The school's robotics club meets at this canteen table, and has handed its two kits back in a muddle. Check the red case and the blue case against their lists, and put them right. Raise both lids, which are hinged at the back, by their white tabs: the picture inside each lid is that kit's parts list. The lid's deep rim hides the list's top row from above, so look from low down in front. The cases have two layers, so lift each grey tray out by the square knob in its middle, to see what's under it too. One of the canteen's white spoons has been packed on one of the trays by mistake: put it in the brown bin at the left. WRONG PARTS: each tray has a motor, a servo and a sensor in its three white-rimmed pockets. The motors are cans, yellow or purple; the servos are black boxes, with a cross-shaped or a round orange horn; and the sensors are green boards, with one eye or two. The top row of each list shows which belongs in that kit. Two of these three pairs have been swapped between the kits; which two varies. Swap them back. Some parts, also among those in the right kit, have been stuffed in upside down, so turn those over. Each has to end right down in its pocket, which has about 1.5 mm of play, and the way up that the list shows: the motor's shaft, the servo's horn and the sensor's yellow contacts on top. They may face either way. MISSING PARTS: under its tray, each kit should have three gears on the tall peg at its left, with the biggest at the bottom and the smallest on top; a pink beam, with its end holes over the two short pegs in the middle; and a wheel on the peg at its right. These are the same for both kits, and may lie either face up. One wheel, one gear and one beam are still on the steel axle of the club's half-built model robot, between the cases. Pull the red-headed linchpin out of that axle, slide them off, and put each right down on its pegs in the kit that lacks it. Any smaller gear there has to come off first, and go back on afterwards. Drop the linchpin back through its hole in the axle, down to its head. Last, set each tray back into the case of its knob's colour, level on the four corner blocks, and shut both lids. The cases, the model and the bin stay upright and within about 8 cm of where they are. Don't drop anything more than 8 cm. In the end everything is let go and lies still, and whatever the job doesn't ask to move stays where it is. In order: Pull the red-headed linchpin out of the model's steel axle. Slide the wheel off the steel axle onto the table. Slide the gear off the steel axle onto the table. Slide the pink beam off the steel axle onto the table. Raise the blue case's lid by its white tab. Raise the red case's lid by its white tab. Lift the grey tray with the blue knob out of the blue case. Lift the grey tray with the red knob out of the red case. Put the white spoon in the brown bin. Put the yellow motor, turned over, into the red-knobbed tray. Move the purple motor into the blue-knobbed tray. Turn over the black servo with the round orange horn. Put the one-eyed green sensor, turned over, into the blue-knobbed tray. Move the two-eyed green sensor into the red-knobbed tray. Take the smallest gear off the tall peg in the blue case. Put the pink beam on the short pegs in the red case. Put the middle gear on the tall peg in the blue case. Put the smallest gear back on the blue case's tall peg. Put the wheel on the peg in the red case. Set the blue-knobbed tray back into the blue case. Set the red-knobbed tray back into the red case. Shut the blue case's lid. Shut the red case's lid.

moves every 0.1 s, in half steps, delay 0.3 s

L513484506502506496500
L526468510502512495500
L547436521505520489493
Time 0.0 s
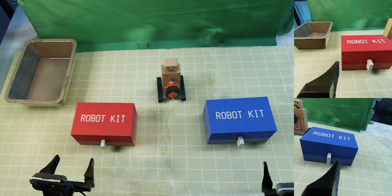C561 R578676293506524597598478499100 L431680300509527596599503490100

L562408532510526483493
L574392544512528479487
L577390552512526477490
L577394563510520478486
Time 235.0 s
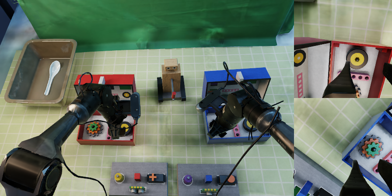C561 R541697325492599512579499562042 L462698331514599502508501400064

R485480454515530505494 L509482475511468496500
R481482444517534506494 L510480472511462496500
R486484457515528505500 L510482478509470495500
R485488454515530507500 L511482476509468495492
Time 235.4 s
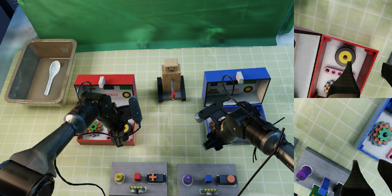C561 R539695316493598518587497549039 L464697325514599505525502403058

R482490446516534507500 L510484472511464496492
R485490456515528507500 L508486477511470496500
R484494453515530507500 L508486477511466496500
R482496446516532507500 L510486474511462494500
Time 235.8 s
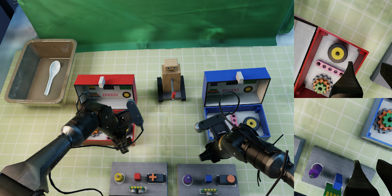C561 R536694305495597524594496533036 L466695319515598510543503410051

R485496456515528507500 L509486480509468495500
R486500457515532507500 L511488476510466493493
R485506450515532507500 L513488471511462494493
R489508451513532506500 L514488463512454492493
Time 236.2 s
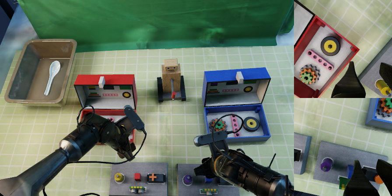C561 R533695296498595531599497517036 L467694313514598516560504420051

R495506463512526503500 L514490463512450492495
R501500483508516501500 L514492463513450490494
R506496496505508498500 L515492461513450490500
R507496503 L515494461513450490495
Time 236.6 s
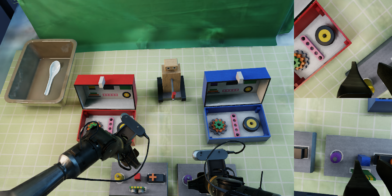C561 R529697287499593537600501501036 L469694305511597522578506438039

R509496504 L515496461511450490500
R508496506 L513498462510452491500
R508496506 L507500464510454493500
R506496505 L503500473509464495500
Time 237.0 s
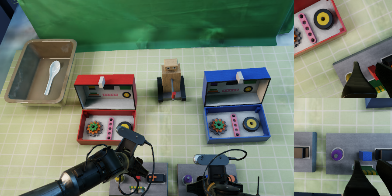C561 R529697286500593537600501499036 L473695298508595530592504462034

R503498503 L500500480508470497500
R502498501 L501500483506476496500
L502500486505480498500
L499502487504482500500
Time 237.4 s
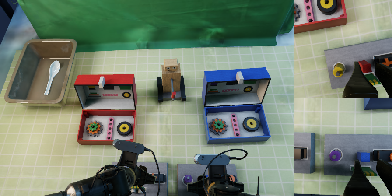C561 R530696287502592538600499499036 L475696292505594534598502481034

L498504490506484501500
L500504491506484501500
L500506491506484501500
L498504495504488502500
